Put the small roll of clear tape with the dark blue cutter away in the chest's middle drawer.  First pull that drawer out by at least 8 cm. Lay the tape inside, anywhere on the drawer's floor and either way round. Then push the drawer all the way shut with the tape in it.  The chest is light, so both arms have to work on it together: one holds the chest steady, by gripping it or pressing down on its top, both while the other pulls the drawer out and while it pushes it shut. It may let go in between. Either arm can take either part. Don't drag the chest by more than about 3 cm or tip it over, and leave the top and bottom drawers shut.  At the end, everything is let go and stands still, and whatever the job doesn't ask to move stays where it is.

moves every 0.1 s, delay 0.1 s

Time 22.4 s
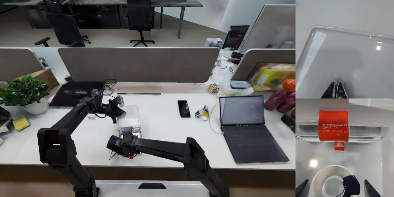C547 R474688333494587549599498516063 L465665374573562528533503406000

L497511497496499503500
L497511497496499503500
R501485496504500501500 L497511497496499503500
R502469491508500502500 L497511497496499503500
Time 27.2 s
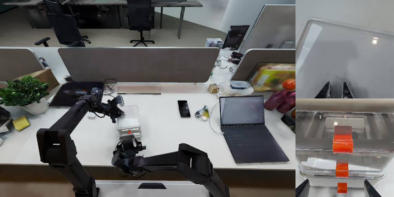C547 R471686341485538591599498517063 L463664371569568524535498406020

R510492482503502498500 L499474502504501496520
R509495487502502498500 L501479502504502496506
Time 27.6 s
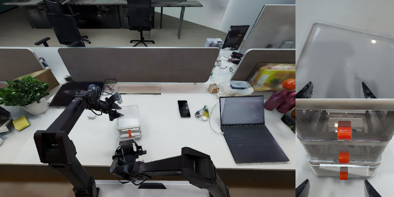C547 R473683335485537592599498517063 L460658371568569523535497406050

R506481491503502498500 L499474502505502496500
R506490495503502498500 L503483502504502495500
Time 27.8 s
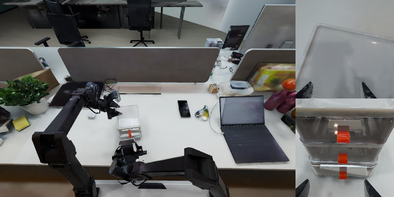C547 R473680334485536592599499516063 L459655371568569524535498406050

R506499497502501497500 L505488503504502495500
R506499498502501497500 L505488505505502495500
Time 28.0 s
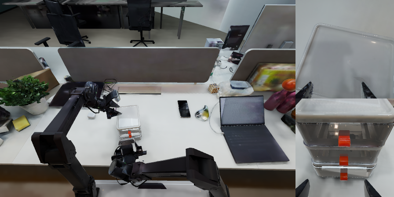C547 R472679334485536592599499516063 L459654370568569523535497406050

R506498498502501498500 L505488505505502495500
R505498498 L505488505505502495500
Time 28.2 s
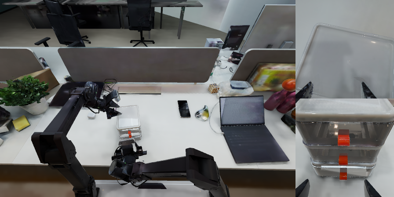C547 R473679334486536592599499516063 L459654370569569523535497406050

R504498498 L504490505505501496500
R502498499 L502494503503501498500
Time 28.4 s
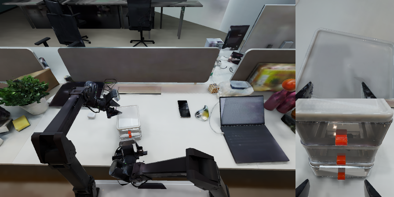C547 R474679333486535593599498515063 L460653371570567524534498406050

R502499500 L501496501
L500498500
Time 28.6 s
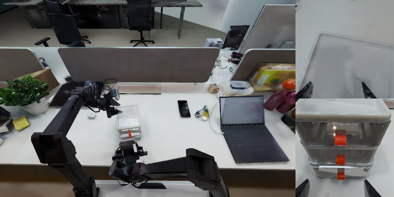C547 R474678333486534593599498515063 L460652372571566525534500406050

hold
hold
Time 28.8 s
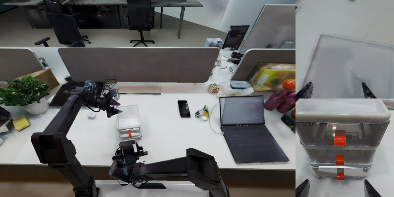C547 R474678333487534593599497515063 L460651372571565525533500406050

hold
hold
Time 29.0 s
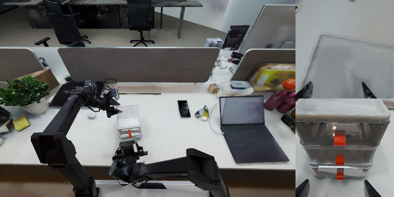C547 R474678333487534593599497515063 L460651372571565525533500406050

hold
hold
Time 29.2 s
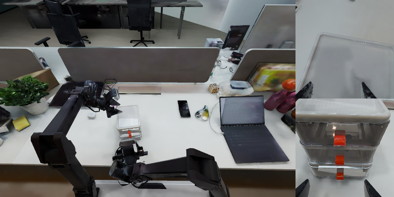C547 R474678333487534593599497515063 L460651372571565525533500406050

hold
hold
